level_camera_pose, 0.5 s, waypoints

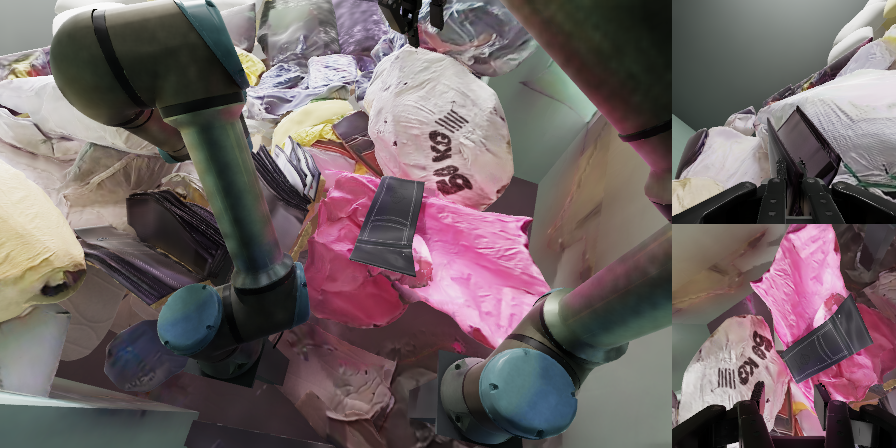R 139 251 541, 30 94 16, -76 34 -55, 46. L -533 498 762, -89 24 39, 44 68 59, 10. Camera 867, -3 84 54, 100 3 0
R535563385530594516424534445046 L367624441411524539544568559010

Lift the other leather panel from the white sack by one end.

L367621441411524539544568559000
